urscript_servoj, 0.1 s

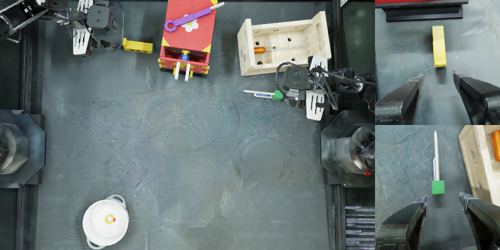R joints -52 -24 63 35 34 -72, 147 -269 85, 8 46 -88, 99 -12 3, 39. L joints 63 11 31 -54 44 107, 292 185 75, -6 -62 -78, -99 11 -1, 39. Camera 3 4 952, 7 -2 -100, 0 -100 2
servoj([-0.9136, -0.4105, 1.0947, 0.6192, 0.5877, -1.2548]) # right
rq_move(87) # right
servoj([1.0975, 0.1975, 0.5408, -0.9366, 0.7763, 1.8699]) # left
rq_move(89) # left

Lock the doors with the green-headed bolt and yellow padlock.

servoj([-0.9156, -0.3908, 1.1179, 0.6375, 0.5858, -1.2821]) # right
rq_move(83) # right
servoj([1.0903, 0.1991, 0.5431, -0.9373, 0.7806, 1.8718]) # left
rq_move(86) # left
